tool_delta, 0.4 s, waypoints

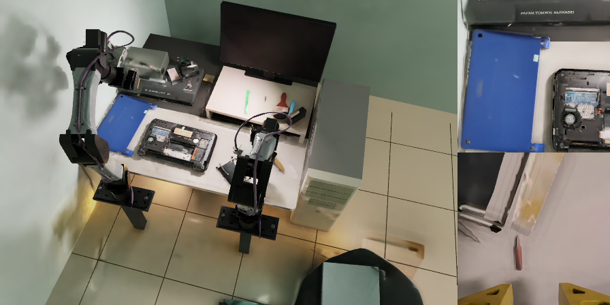R 112 1236 652, -2 100 5, 52 -3 85, 25. L -366 978 854, 11 88 46, 98 -1 -22, 94. Camera 1284, 0 86 51, 100 0 0

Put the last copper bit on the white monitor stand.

R499484540505503501499 L500500500
